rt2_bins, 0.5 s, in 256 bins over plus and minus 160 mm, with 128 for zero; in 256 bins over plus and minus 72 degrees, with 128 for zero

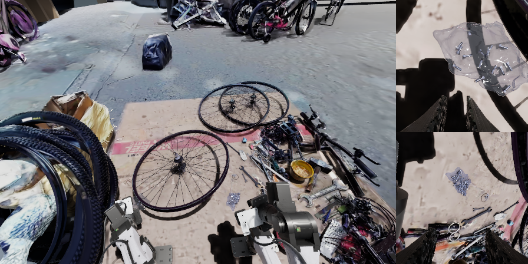R 87 -206 232, 46 14 -88, 84 25 48, 49. L 180 330 35, 56 19 -81, 31 -95 0, 21. Camera -119 8 894, 69 -5 -72, -9 -100 -2

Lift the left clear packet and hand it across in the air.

0 107 195 168 133 109 204 121 128 128 128 128 128 128 201
